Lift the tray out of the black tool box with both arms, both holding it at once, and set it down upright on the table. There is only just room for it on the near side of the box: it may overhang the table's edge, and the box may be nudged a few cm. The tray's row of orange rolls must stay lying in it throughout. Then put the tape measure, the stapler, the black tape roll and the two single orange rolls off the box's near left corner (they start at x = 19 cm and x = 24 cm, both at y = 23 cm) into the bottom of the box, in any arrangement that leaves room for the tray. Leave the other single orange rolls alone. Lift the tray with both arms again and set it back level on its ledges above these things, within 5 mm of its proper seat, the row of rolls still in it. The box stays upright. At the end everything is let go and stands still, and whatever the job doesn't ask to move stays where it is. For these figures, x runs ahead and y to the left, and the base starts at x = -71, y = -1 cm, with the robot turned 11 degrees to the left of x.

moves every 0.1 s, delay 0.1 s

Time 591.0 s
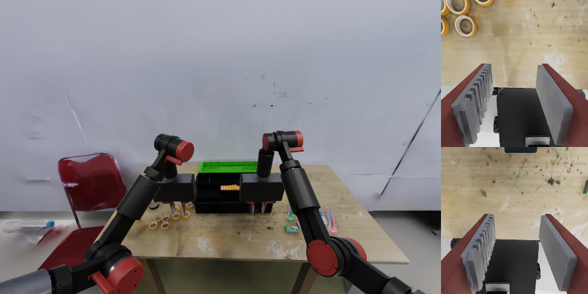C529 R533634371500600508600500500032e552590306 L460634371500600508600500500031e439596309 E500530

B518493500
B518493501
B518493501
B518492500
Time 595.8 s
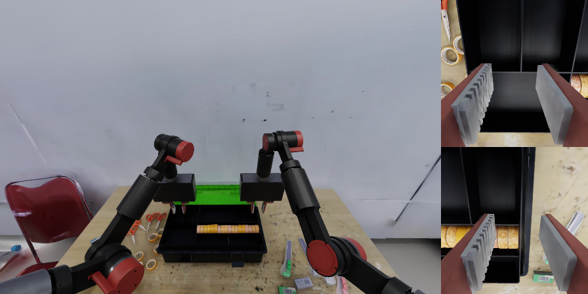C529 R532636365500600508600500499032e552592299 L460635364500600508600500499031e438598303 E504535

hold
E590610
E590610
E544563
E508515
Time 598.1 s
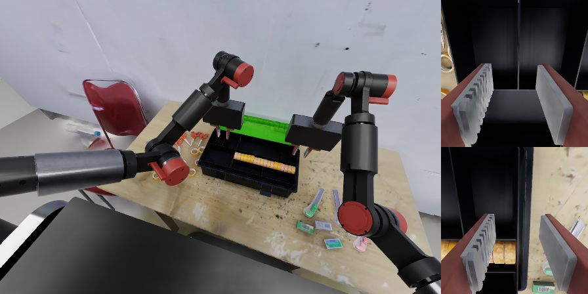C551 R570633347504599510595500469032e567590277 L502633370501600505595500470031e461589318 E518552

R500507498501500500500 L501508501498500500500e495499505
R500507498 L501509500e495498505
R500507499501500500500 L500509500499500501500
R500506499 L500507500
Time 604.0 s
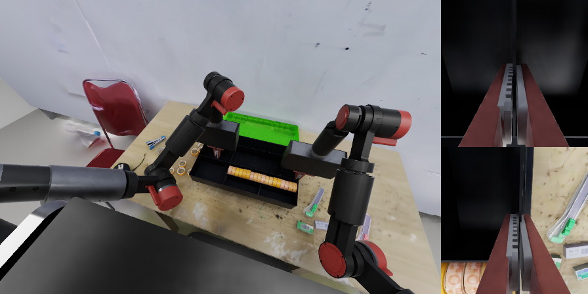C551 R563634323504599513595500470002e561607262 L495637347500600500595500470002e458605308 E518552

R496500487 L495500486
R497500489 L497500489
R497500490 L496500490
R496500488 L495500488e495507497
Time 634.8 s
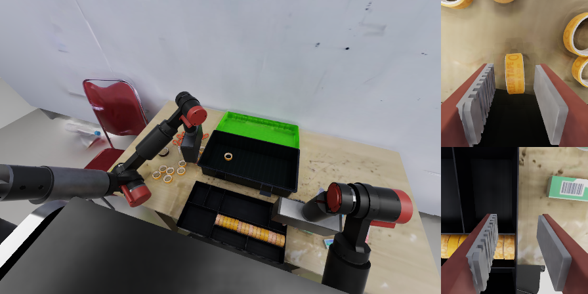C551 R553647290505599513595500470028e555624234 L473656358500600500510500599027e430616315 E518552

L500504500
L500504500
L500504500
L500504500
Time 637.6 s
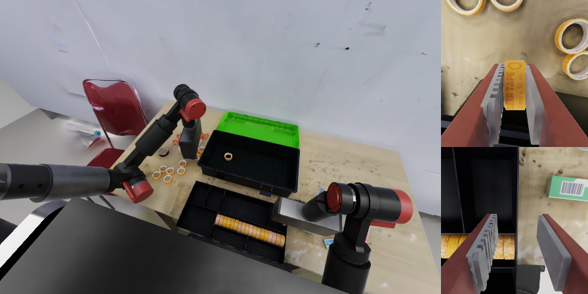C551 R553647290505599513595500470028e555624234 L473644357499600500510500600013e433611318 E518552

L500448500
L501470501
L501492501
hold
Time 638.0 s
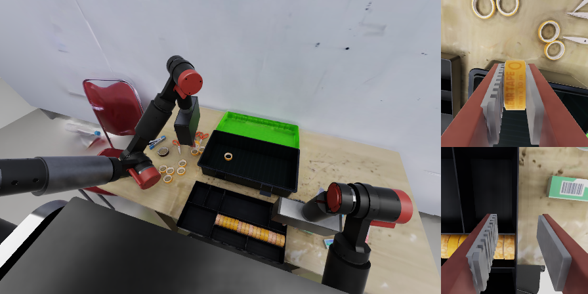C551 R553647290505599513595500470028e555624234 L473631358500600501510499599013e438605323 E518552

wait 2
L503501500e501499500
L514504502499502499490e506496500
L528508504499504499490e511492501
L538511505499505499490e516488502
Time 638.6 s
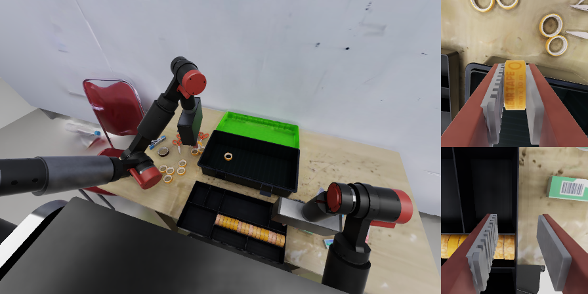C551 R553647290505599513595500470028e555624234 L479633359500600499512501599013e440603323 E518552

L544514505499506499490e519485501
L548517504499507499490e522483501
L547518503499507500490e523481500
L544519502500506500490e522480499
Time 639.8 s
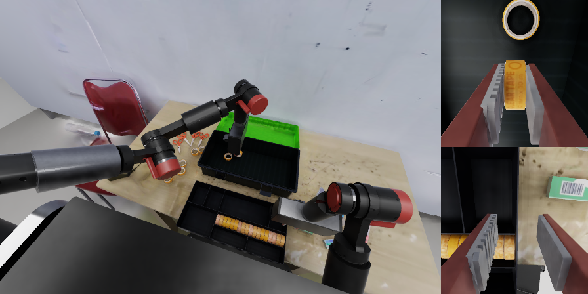C551 R553647290505599513595500470028e555624234 L515650362500600500529500596013e459587322 E518552

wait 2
L500504500
L501507500
L501508500
L500507500
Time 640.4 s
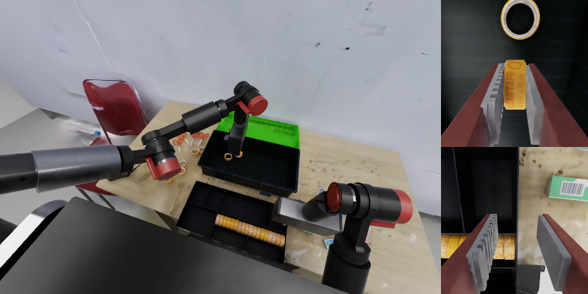C551 R553647290505599513595500470028e555624234 L516652362500600500529500596013e459587322 E518552

L500506500
L500506500
L500504500
L500504500501500500490
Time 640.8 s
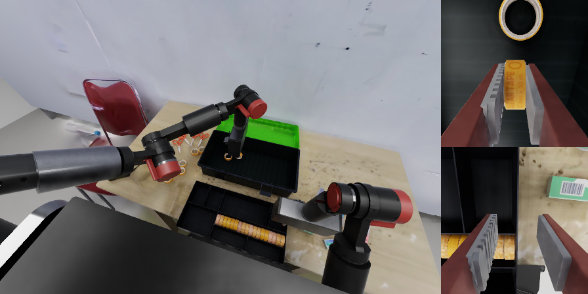C551 R553647290505599513595500470028e555624234 L516655362500600500530500596013e459588321 E518552

L500504500
L500504500
L500504500
L500504500
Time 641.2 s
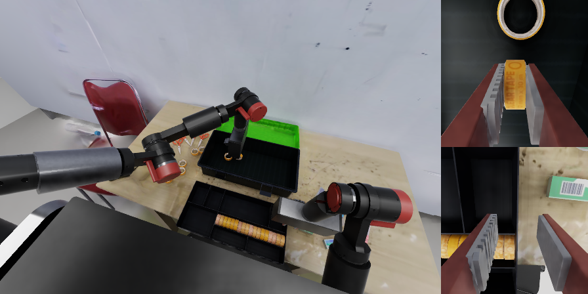C551 R553647290505599513595500470028e555624234 L516656362500600500530499595013e459589321 E518552

L500504500
L500504500
L500504500
L500504500
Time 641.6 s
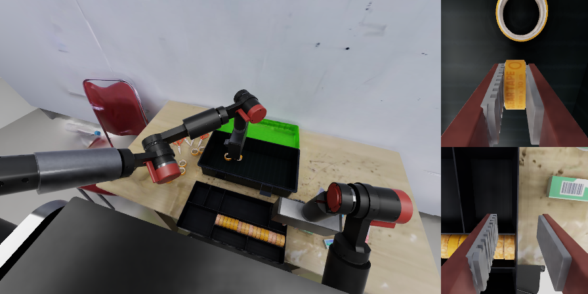C551 R553647290505599513595500470028e555624234 L516658362500600500530499596013e459589321 E518552

L500504500
L500504500
L500502500
hold
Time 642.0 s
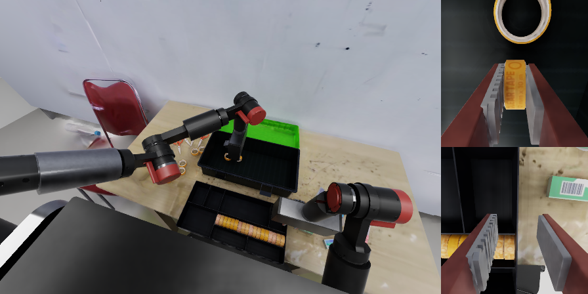C551 R553647290505599513595500470028e555624234 L516660362500600500529500596013e459590321 E518552

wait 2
L500500500500501500540
L500500500500501500540
L500500500500500500540
L500500500500500500538
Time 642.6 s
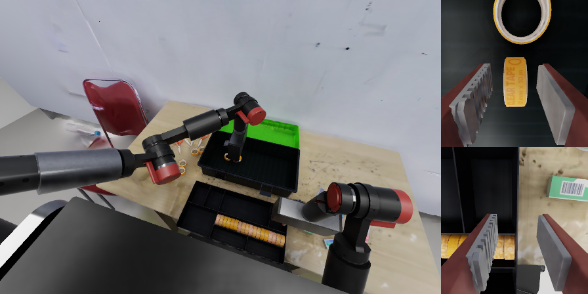C551 R553647290505599513595500470028e555624234 L516660362500600501530499595050e459590321 E518552

L500500500500500499526
L500500500500500500514
hold
hold
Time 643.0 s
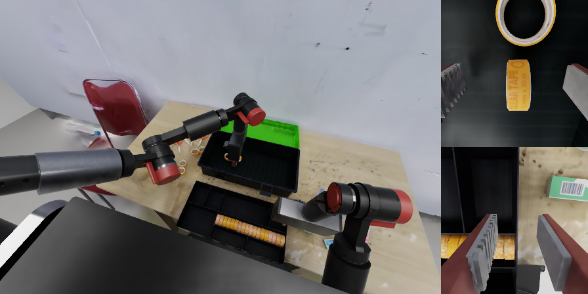C551 R553647290505599513595500470028e555624234 L515660362500600500530500595070e459590320 E518552

hold
hold
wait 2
L499488500
L498476500
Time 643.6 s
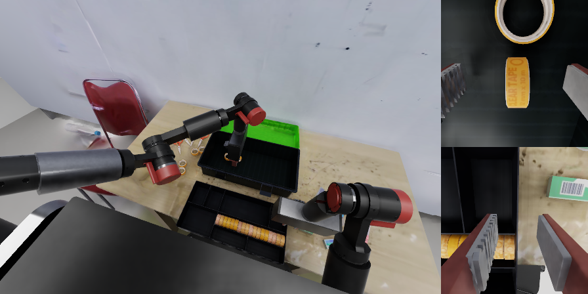C551 R553647290505599513595500470028e555624234 L516658362500600501531500595070e458589321 E518552

L494466499500508500500
L489460499500516500500
L483459499500517500500
L479459498500517500500
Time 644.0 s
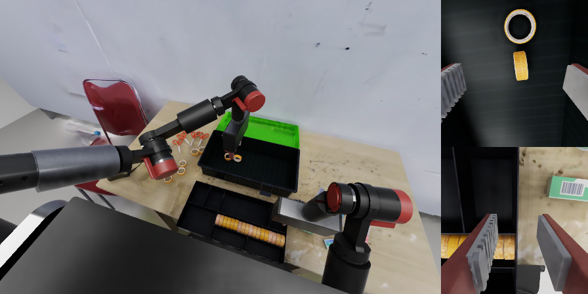C551 R553647290505599513595500470028e555624234 L511642361500600501548499588070e455588324 E518552

L473459497500518500500
L469459497500518500500
L481477499500509500500
L495495500
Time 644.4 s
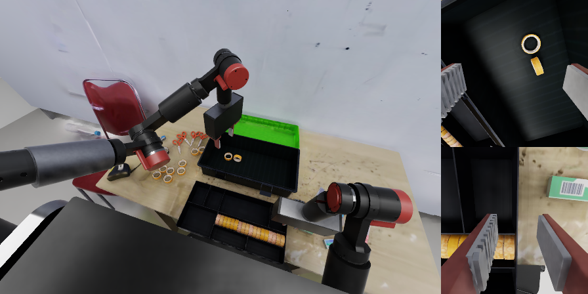C551 R553647290505599513595500470028e555624234 L501626360501600501566499575070e449587329 E518552

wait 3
L499501501500501500500e498501500
L497502503501502499500e495502502
L494504506501504499500e491503503
L490507510501506499500e488503505
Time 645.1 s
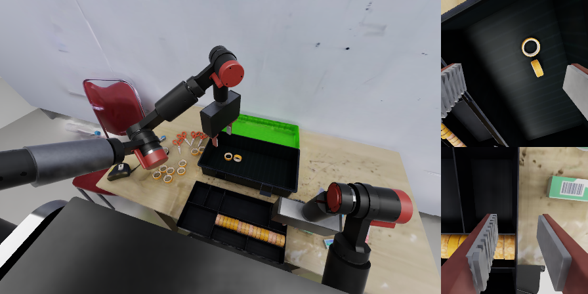C551 R553647290505599513595500470028e555624234 L500627361502600501569498573070e446588330 E518552

L486508513501508499500e483505506
L483510514502510499500e479505507
L480511516502511499500e474506508
L475513517502512499500e471506507
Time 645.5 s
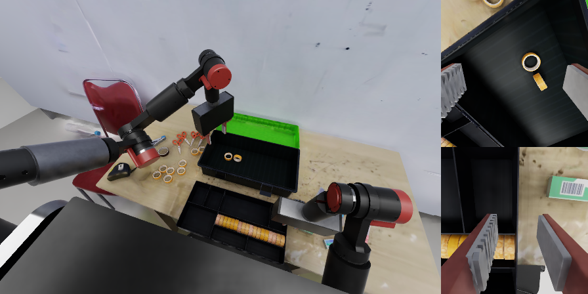C551 R553647290505599513595500470028e555624234 L493631368504600504579495561070e437590332 E518552

L472513518503514499500e467507507
L469514517503516500500e464505506
L466514517503517500500e461504506
L464515516504518500500e458503504
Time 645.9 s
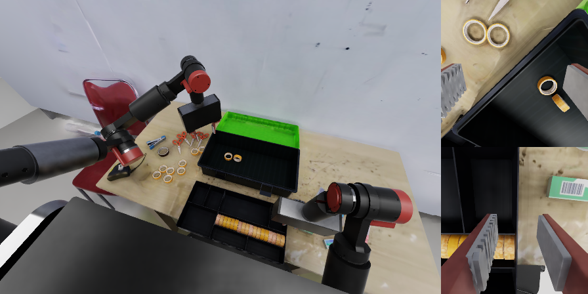C551 R553647290505599513595500470028e555624234 L480637375506600507591492540070e421592335 E518552

L461514514504519501500e456502502
L459513511503520502500e455499500
L458513508503522502500e453497498
L455512506503523503500e451495496
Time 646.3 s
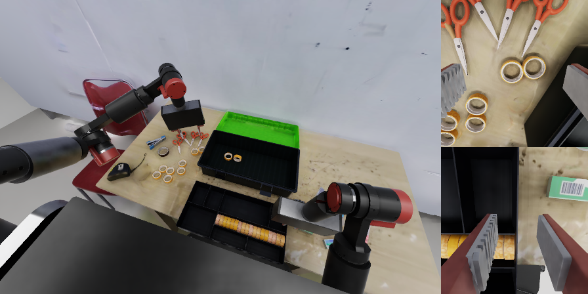C551 R553647290505599513595500470028e555624234 L460643380507599511600493503070e399591334 E518552

L454511502503523503500e451492494
L455510499503523503500e452490491
L454510495502523504500e453487489
L454507492501524504500e455484488
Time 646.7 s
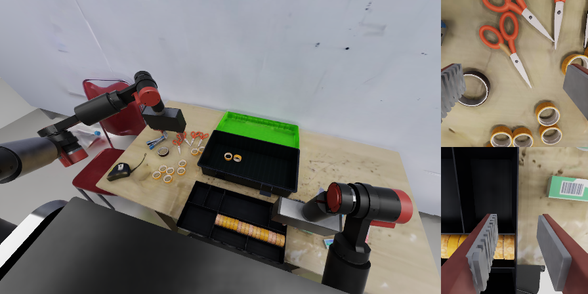C551 R553647290505599513595500470028e555624234 L443647379506599513595498470070e382587331 E518552

L456506490501524504500e457481486
L456505487501523505500e459478485
L459503483500523504500e462477484
L461502482499522504500e466476483
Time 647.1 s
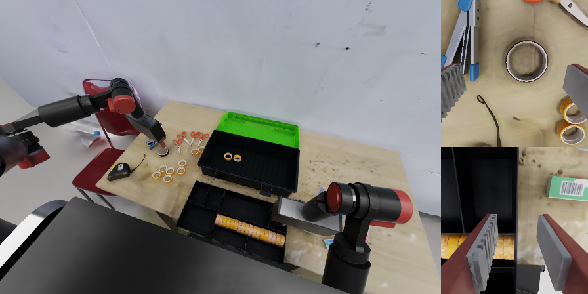C551 R553647290505599513595500470028e555624234 L423649372504599511574504433070e363577324 E518552

L463501480498521504500e469474483
L465499478498521503500e472473482
L468499478498520503500e475473481
L471498477498518503500e479473483
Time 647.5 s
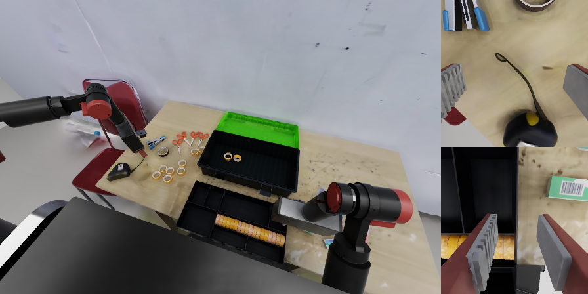C551 R553647290505599513595500470028e555624234 L409649362503600507549505413070e351566316 E518552

L474496478498517502500e482474483
L475496479498515502500e485475484
L480497479498513502500e488477486
L483497481497512502500e491479488
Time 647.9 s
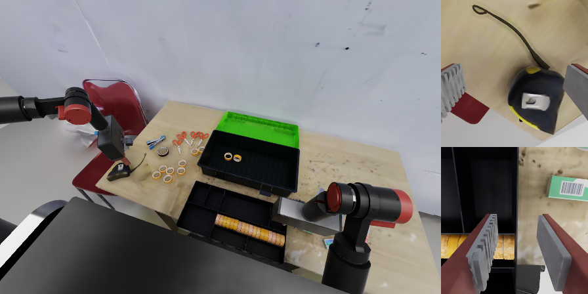C551 R553647290505599513595500470028e555624234 L401648354501600504529504404070e345557310 E518552

L485496484498511501500e493481490
L488495487499509500500e494483490
L491497489498506501500e496488493
L494498492499504501500e498492496
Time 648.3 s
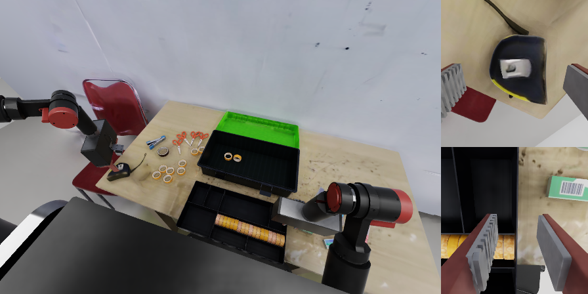C551 R553647290505599513595500470028e555624234 L396647347500600501516501401070e343551306 E518552

L497499496e498495497
L498500498e499498499
hold
hold
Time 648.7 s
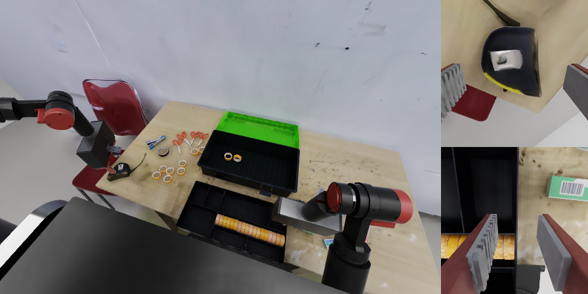C551 R553647290505599513595500470028e555624234 L395647346500600500514500401070e342549305 E518552

hold
hold
L500504501500499500500
L499508501499496500500
L498509501499495500500
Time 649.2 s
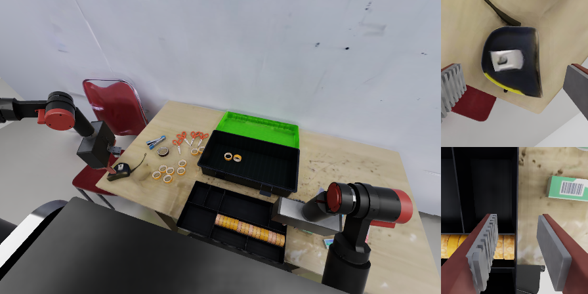C551 R553647290505599513595500470028e555624234 L395648346500600500516500401070e342549305 E518552

L499509501500496500500
L499508501500496500500
L499508501500496500500
L499508501500496500500e499509499
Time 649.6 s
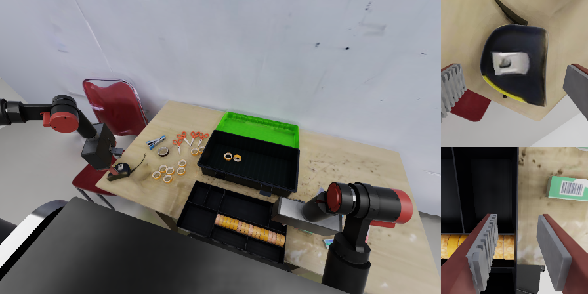C551 R553647290505599513595500470028e555624234 L394651347500600500522500403070e342552306 E518552

L499507500500497500500e499509499
L498508498499497500500
L499506500
L500505500500498500500
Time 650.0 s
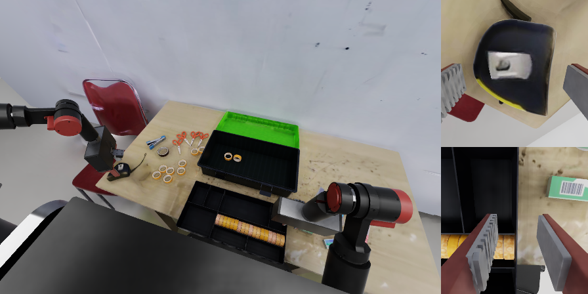C551 R553647290505599513595500470028e555624234 L394655347500600500526500404070e342554306 E518552

L500504500
L500504500
L500504500
L500504500
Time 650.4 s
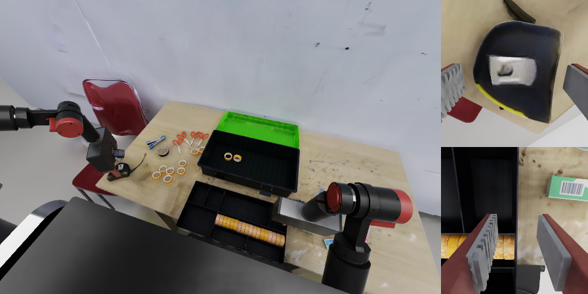C551 R553647290505599513595500470028e555624234 L394656347500600500528500404070e343555306 E518552

L500504500
L500504500
L500504501
L500504500
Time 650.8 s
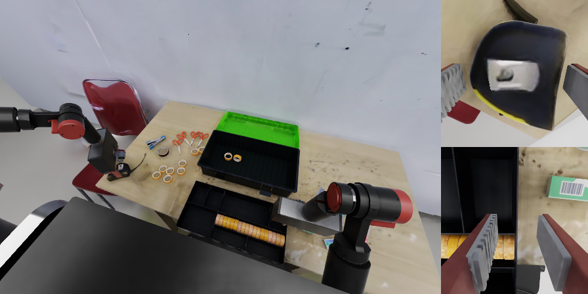C551 R553647290505599513595500470028e555624234 L394658347500600500528500404070e343556306 E518552

L500504500
L500504500
L500503500
hold
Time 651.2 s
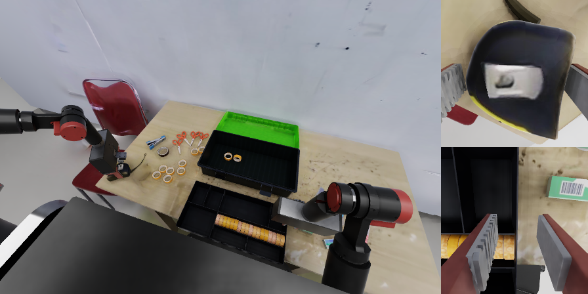C551 R553647290505599513595500470028e555624234 L394660347500600500528500404070e343557307 E518552

hold
hold
hold
L500500500500500500460
L500500500500500500460
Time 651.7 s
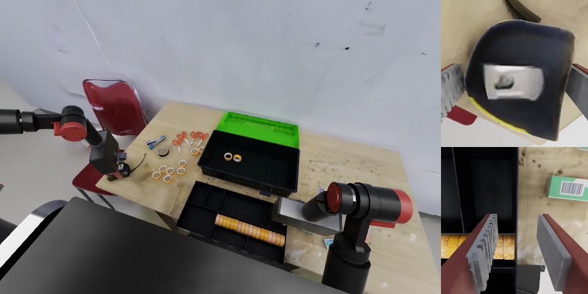C551 R553647290505599513595500470028e555624234 L394660347500600500528500404064e343557307 E518552

L500500500500500500460
L500500500500500500460
L500500500500500500460
hold
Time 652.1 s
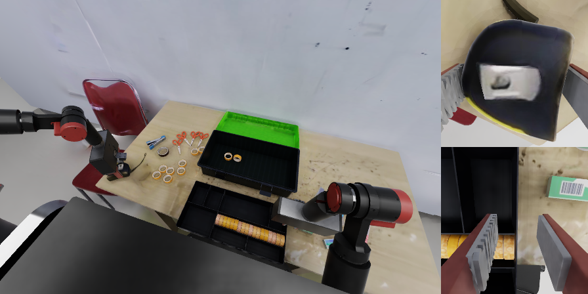C551 R553647290505599513595500470028e555624234 L394659347500600500528500404063e343556306 E518552

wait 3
L500490500
L501481500
L504473500500492500490
L506468500500484500490
L510466500500482500490
